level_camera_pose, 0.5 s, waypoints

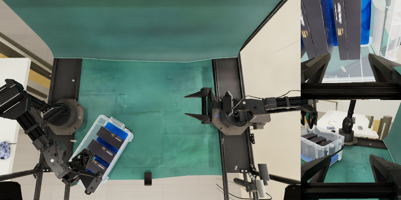R 150 755 171, -100 0 0, 0 -15 99, 65. L -302 876 -77, -1 100 -1, -54 -1 -84, 64. Camera 1058, -1 97 25, 100 1 0
R537689293400500500500485599065 L424719231499600499446499416064

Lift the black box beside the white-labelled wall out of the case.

L428733229500600499449499414064
